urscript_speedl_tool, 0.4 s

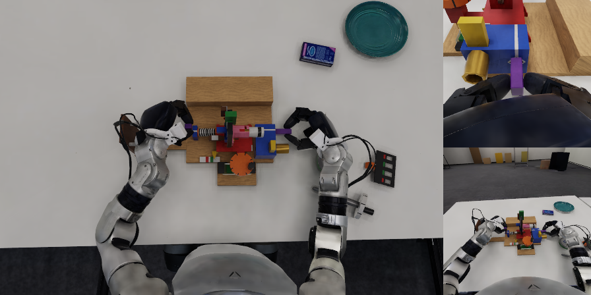R 168 795 220, -86 51 2, 2 0 100, 13, tips -19 70 118, -18 99 118, -53 46 56. L -80 755 221, 61 80 -1, 1 0 100, 12, tips 6 74 122, 11 101 120, 51 52 62. Camera 832, 0 98 22, 100 0 0

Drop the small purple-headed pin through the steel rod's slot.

speedl(in_tool([0.000, 0.000, 0.000, 0.00, 0.00, 0.00]), a=5) # right
rq_move(255) # right
set_thumb([0.000, 0.000, 0.000]) # right
set_index([0.000, 0.000, 0.000]) # right
set_middle([0.000, 0.000, 0.000]) # right
speedl(in_tool([0.009, 0.001, 0.011, 0.00, 0.00, 0.00]), a=5) # left
rq_move(255) # left
set_thumb([0.000, 0.000, 0.000]) # left
set_index([0.000, 0.000, 0.000]) # left
set_middle([0.000, 0.000, 0.000]) # left
